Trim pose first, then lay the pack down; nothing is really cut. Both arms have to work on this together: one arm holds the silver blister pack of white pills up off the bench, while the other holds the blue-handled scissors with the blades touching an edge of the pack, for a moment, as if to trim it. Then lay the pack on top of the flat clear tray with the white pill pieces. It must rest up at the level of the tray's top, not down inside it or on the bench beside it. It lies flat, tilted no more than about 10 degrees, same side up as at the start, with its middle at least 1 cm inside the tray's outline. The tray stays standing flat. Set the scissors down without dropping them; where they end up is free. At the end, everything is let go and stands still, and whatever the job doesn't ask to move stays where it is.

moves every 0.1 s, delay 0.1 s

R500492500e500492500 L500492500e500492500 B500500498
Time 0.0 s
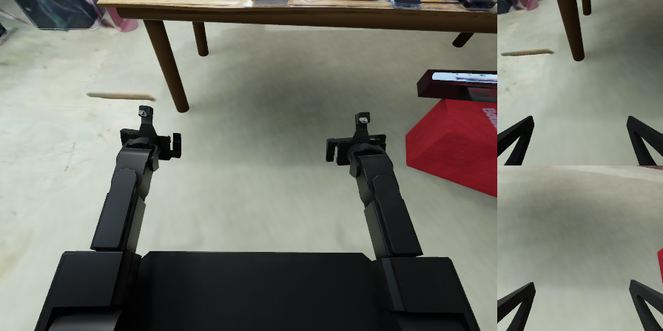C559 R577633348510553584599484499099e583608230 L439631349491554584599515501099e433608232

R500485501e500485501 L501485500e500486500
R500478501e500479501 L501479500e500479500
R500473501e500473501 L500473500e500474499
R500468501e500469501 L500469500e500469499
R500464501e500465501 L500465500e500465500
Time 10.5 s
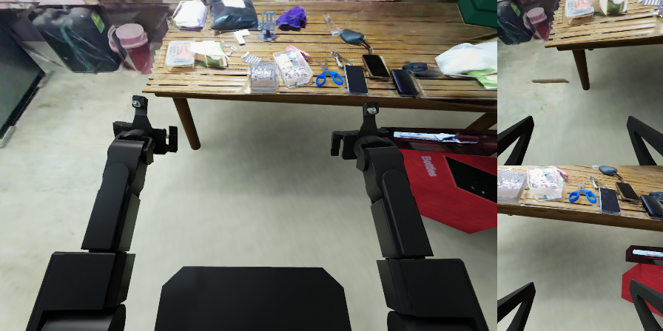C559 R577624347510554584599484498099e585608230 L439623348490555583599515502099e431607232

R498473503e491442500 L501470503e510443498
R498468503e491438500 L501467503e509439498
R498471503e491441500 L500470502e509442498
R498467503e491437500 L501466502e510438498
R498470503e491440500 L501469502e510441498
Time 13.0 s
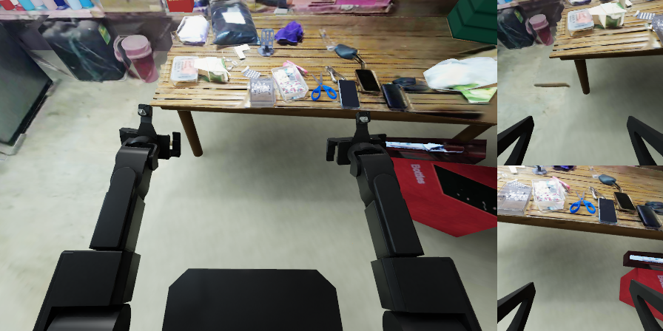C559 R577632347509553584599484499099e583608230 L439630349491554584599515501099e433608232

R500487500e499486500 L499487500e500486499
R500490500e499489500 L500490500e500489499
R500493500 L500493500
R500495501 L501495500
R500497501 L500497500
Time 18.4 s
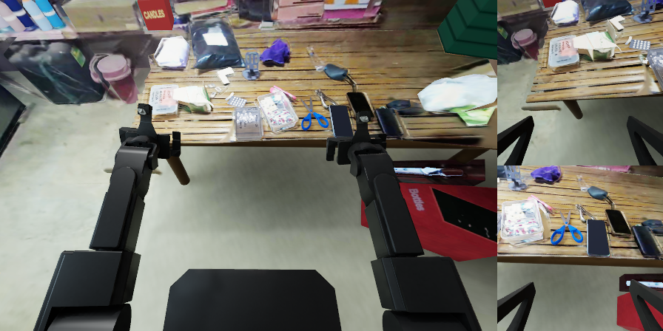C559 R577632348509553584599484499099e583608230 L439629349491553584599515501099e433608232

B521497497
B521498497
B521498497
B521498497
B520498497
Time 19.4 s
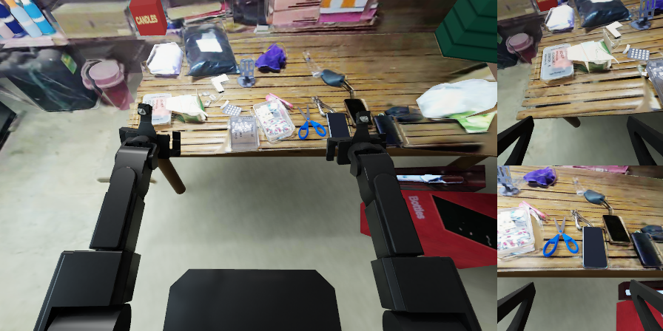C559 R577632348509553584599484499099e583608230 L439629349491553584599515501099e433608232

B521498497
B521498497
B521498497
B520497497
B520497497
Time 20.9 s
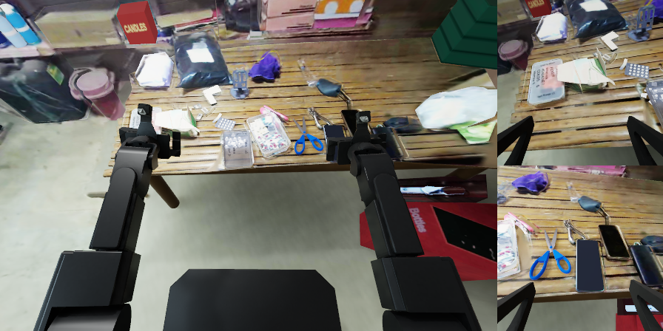C559 R577632348509553584599484499099e583608230 L439629349491553584599515501099e433608232

B520498497
B520498497
B520498497
B521498496
B521497496
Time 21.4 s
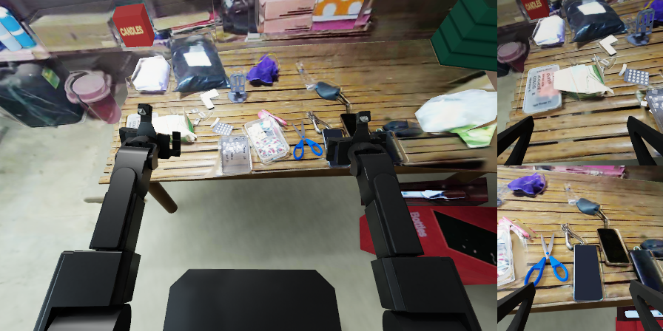C559 R577632348509553584599484499099e583608230 L439629349491553584599515501099e433608232

B521497497
B521497497
B520498497
B520498497
B520498497
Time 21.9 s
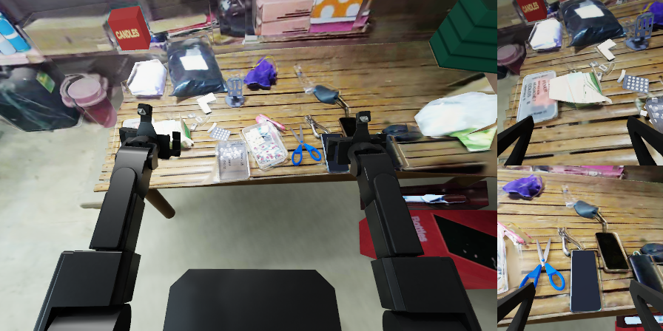C559 R577632348509553584599484499099e583608230 L439629349491553584599515501099e433608232

B520498497
B521498497
B521498496
B521498496
B521498497
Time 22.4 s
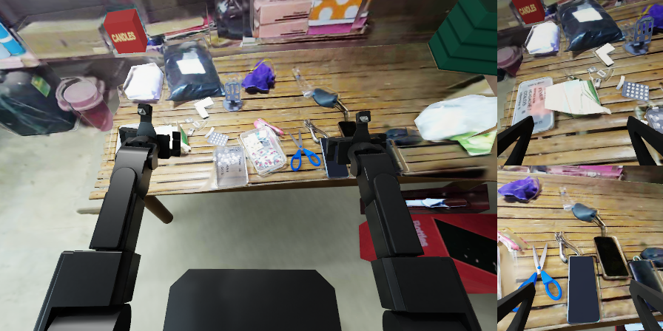C559 R577632348509553584599484499099e583608230 L439629349491553584599515501099e433608232

B520498497
B520498497
B520498497
B520498497
B520498497
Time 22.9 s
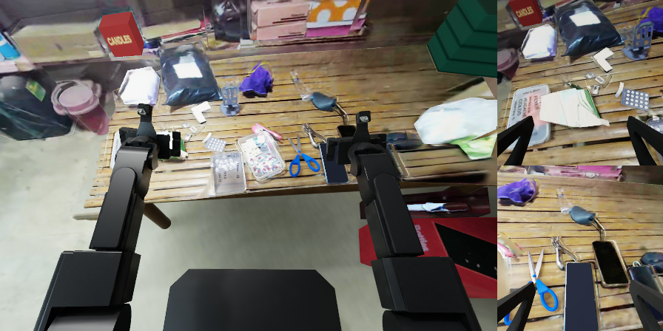C559 R577632348509553584599484499099e583608230 L439629349491553584599515501099e433608232

B521498497
B521498496
B521497497
B521497497
B520497497
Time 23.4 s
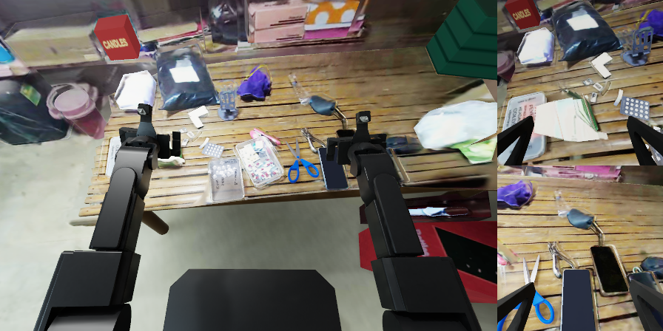C559 R577632348509553584599484499099e583608230 L439629349491553584599515501099e433608232

B520498496
B520498497
B520498497
B521498496
B521498497
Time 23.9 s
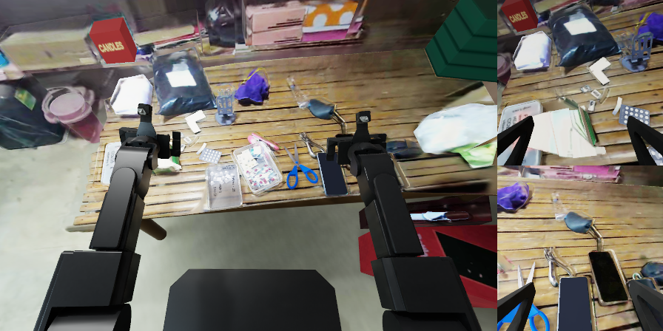C559 R577632348509553584599484499099e583608230 L439629349491553584599515501099e433608232

B521498497
B521498497
B520498497
B520498496
B520498496
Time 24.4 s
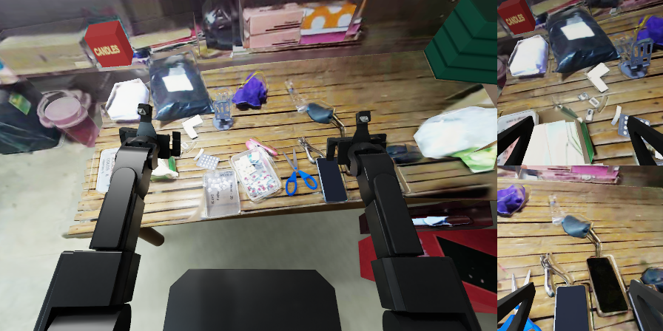C559 R577632348509553584599484499099e583608230 L439629349491553584599515501099e433608232

B520498497
B521498497
B521498497
B521498497
B521498497
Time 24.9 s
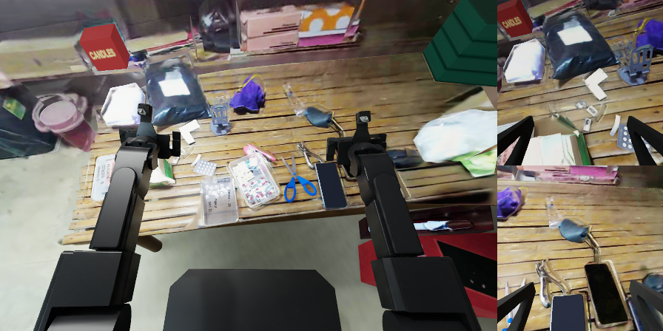C559 R577632348509553584599484499099e583608230 L439629349491553584599515501099e433608232

B520498497
B520498497
B520498496
B520498497
B520498497
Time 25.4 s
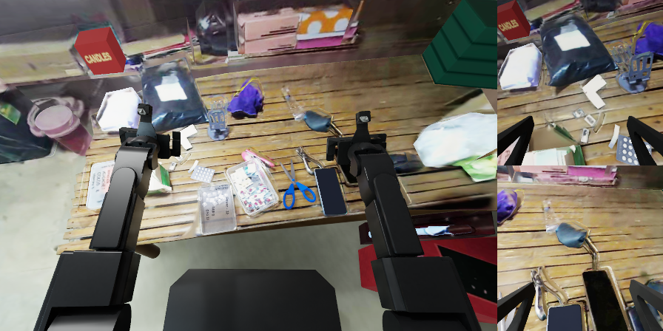C559 R577632348509553584599484499099e583608230 L439629349491553584599515501099e433608232

B521497497
B521497497
B521497497
B516498497
B511499498
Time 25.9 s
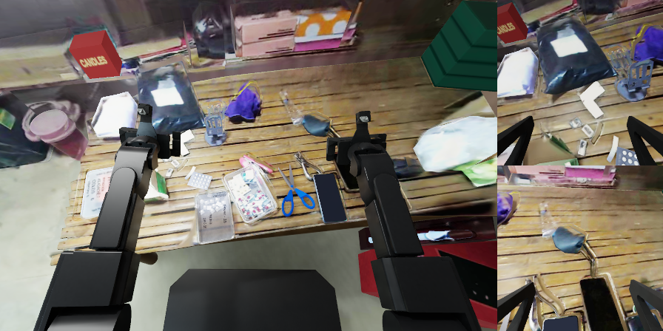C559 R577632348509553584599484499099e583608230 L439629349491553584599515501099e433608231

B506499499
hold
hold
hold
R498501496498499500460 L502502499498504502481
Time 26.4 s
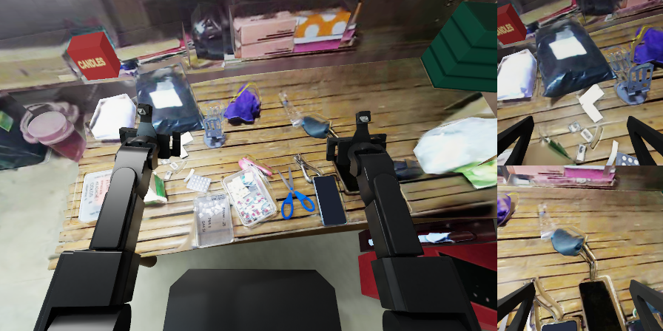C559 R577632348509553584599484499099e583608230 L439629349491553584599515501099e433608232

R496503493495499500460 L504505498496507504481
R492503491493498499469 L504507496494512507490
R488505488492496499490 L505509495493515508500
R486506486491495499500 L504510494492515508500
R486508483490495499500 L506511495492515508500
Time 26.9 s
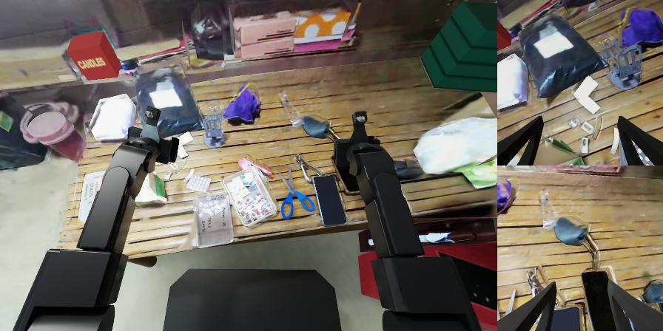C559 R575634345508562578599484503054e583608230 L442632347500560580596523482079e426605232

R488508483491496499500 L507511496492516508500
R489508483491496499500 L505512497491516508500
R488509483490495499500 L503508500492515508500
R488508483490495499500 L503508501493515508500
R489508483490496499500 L505509500492515508500
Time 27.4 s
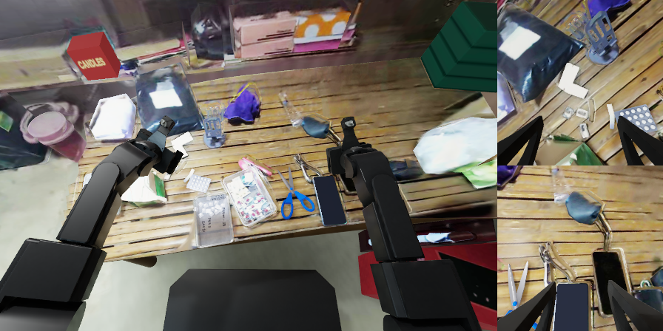C559 R569638338504575566598484512054e583608229 L446638343513572568582531452079e416600236

R488508483490496499500 L503510499492515509500
R487509483490495499500 L503509500492515508500
R487509483491495500500 L502510499492515509500
R488508484491496500500 L502510499492514508500
R488509483490496499500 L502509499492515509500
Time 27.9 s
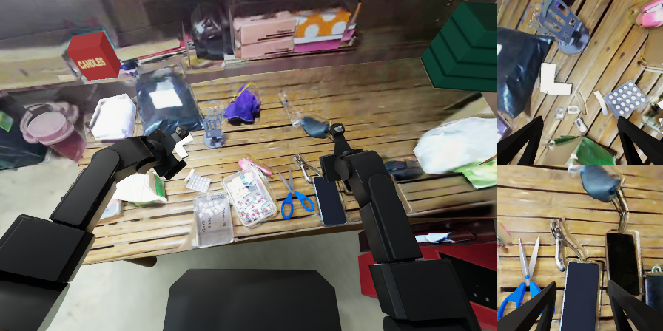C559 R565642331502585552597486520054e584608230 L451644339520583553560532427079e410594244

R486509483490495499500 L501510500492515509500
R485509484490495500500 L501509501492514509500
R486508484490496500500 L500509500492514510500
R486508485490496500500 L500510499493515510500
R484509486490495501500 L500510500493515509500
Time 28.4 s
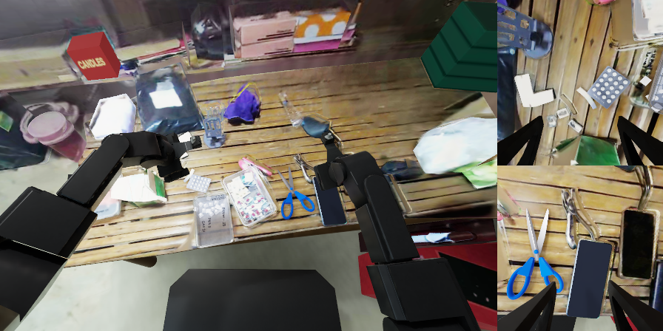C559 R561646323501593536595488527054e583608230 L455649336521592534532527409079e409589255

R482510486490495501500 L499510500492514510500
R484511486489496500500 L499509500492514510500
R483510487489496500500 L503509500492515509500
R484514490490496500500 L506514501492515509500
R486517493490496501500 L508518502493515508500
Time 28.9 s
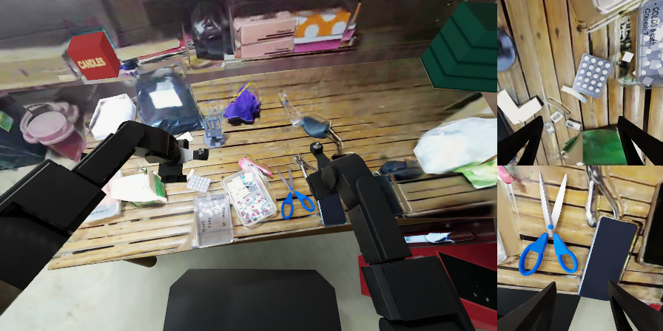C559 R556651315501598519594493535054e582609231 L456654333513598516501516401079e410584266

R490514495493497501500 L504512503495508505500
R492513498495498500500 L500510502496506505500
R492513497495498500500e503497511 L500511502496507505500
R491514497494497500500e503497512 L501511504496507506500
R495511498495497499500 L504508505497506504500
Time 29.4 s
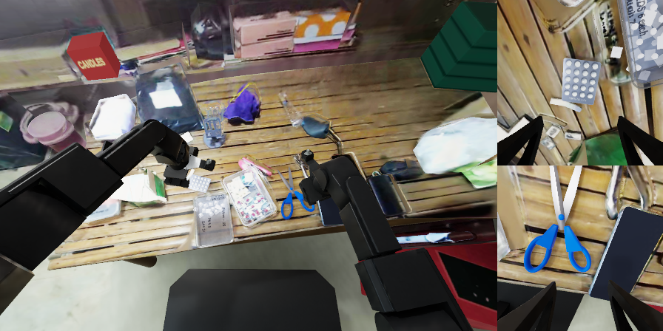C559 R552658312499600508592498538054e581608234 L457662331506600506483507402079e416581275

R502508500497499499500 L501505505498504503500
R500507500497498499500 L498504504498503503500
R499507499497498499500 L499504505499504504500
R498508500497499499500 L501504505499504504500
R498508499496499500500 L503503505498504503500
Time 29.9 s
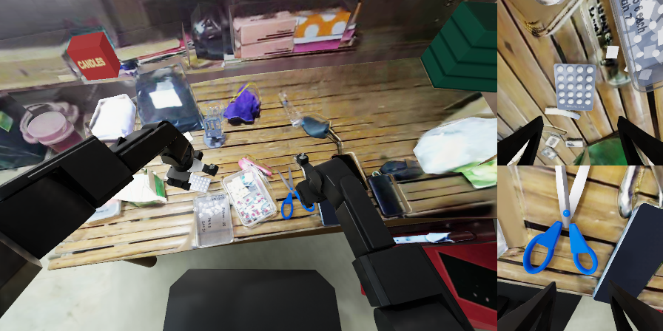C559 R552662311499600503592499540054e581608236 L458666330503600501475502403079e420579280

R498505500497498500500e506496509 L500501506499503502500
R498502501e507496508 L498498507
R502500502 L497497507
R504500502 L498497507
R502500502 L497497507
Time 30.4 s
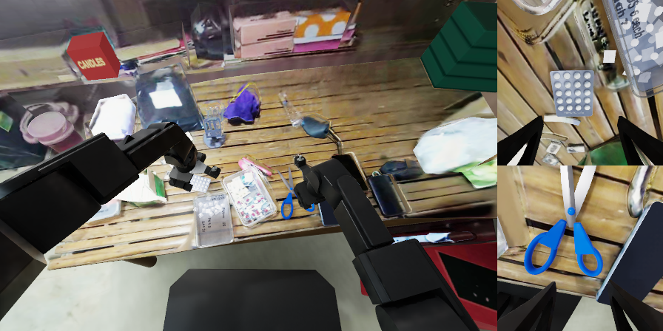C559 R551663311499600500591501542054e582608237 L459667330502600499472500404079e422578282

L498497507
L500497506
L501498502
L501499500
hold
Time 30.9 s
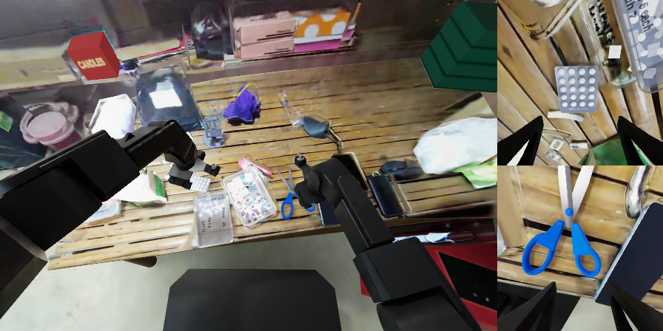C559 R551664311499600500591500542054e583607238 L458667332501600500472500404079e423577283

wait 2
R501505500 L502503500
R502510499 L502508501
R503515497 L501512500
R504515497 L500511500499499502500
R504514497 L499509501
R504510499 L499507501
